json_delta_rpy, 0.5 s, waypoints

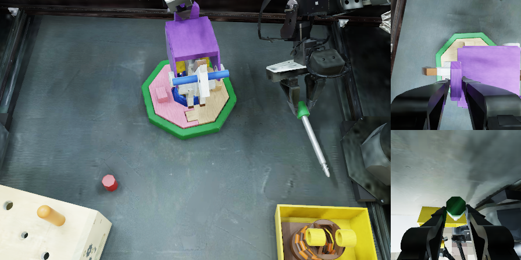R 102 -275 70, -66 -19 -73, 26 -96 1, 26. L 205 -8 246, 9 -33 -94, -97 -23 -1, 12. Camera -261 -11 699, 44 -4 -90, 1 -100 5

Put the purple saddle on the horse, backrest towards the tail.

{"right": {"position": {"x": -0.1, "y": 0.0, "z": -0.2}, "rotation": {"roll": 0.0, "pitch": 0.1, "yaw": 0.1}, "grip": 0.00}, "left": {"position": {"x": 0.8, "y": -1.2, "z": -7.6}, "rotation": {"roll": 0.5, "pitch": 0.0, "yaw": 0.0}, "grip": 0.00}}
